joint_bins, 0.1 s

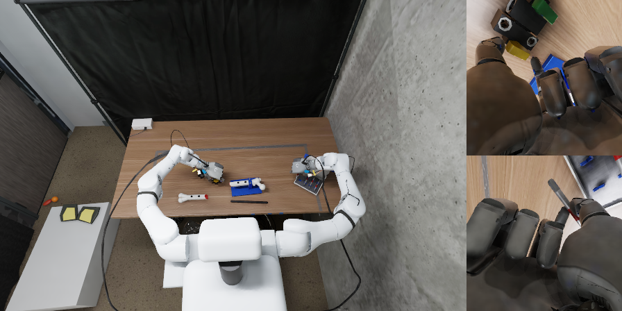R joints -17 -72 -41 -77 -96 62 -30, 506 -417 76, 29 -30 -91, -54 -83 10, 5, tips -55 -157 227, -54 -168 228, -30 -144 134, -9 -147 131, 10 -154 122. L joints -14 36 87 -66 98 -56 45, 503 85 47, 25 -1 -97, -2 -100 1, 43, tips -65 141 225, -63 196 226, -30 153 127, -9 155 123, 10 161 115. Camera -190 -2 1392, 54 -2 -84, -5 -100 -1

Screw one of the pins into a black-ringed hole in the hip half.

122 125 133 111 137 125 145 5 128 128 128 128 128 128 128 128 128 128 128 128 128 128 128 126 132 125 122 122 123 122 122 128 128 128 128 128 128 128 128 128 128 128 128 128 128 128
